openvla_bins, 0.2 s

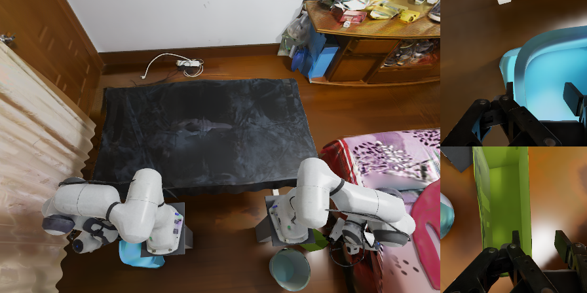R 693 563 1433, -32 21 92, 61 -70 37, 46. L -647 563 1426, 18 19 97, 96 16 -21, 62. Camera 1842, 0 -46 -89

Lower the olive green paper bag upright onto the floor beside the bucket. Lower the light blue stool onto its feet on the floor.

128 128 128 128 128 128 132 128 128 128 128 128 128 178
